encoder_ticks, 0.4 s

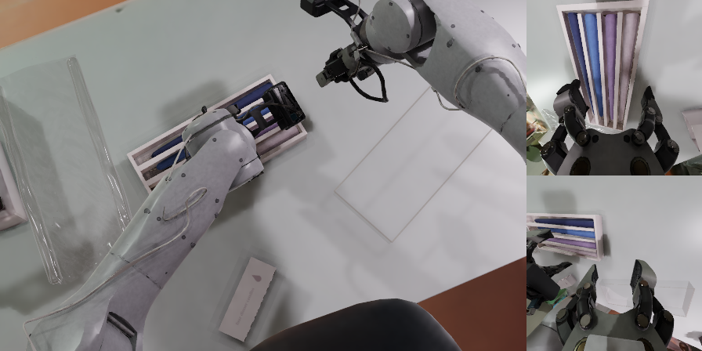R joints -7 -58 0 -51 11 1 63, 557 -203 115, 11 34 -93, 26 -92 -31, 61. L joints 28 -87 -20 -57 56 -22 -64, 500 -23 61, 25 -15 -96, -94 -26 -21, 97. Camera 192 33 1288, 20 -6 -98, -29 -96 0
1968,1383,2051,1467,2178,2058,2769,61,2363,1054,1816,1394,2683,1793,1320,97

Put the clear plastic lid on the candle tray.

1941,1498,2051,1420,2177,1944,2752,60,2452,1093,1833,1196,2746,1964,1309,100
